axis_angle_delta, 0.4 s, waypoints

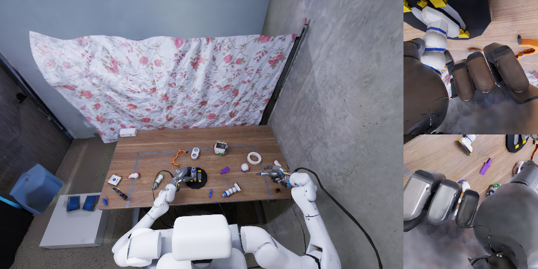R 381 -397 289, 10 75 -65, -52 60 60, 94, tips -57 -103 236, -63 -215 241, -20 -140 138, -1 -142 133, 16 -149 128. L 515 30 73, 14 -57 -81, 97 24 0, 29, tips -84 143 212, -85 187 218, -43 152 124, -25 150 119, -8 162 111. Camera -118 13 1284, 65 -4 -76, -6 -100 1

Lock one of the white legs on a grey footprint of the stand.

right position: 0.0 0.0 0.0
left position: 0.8 0.7 -0.2; rotation: 0.05 -0.22 -0.97 5.8; gripper: 0.0; thumb: 0.0 -0.1 0.0; index: 0.0 0.0 0.0
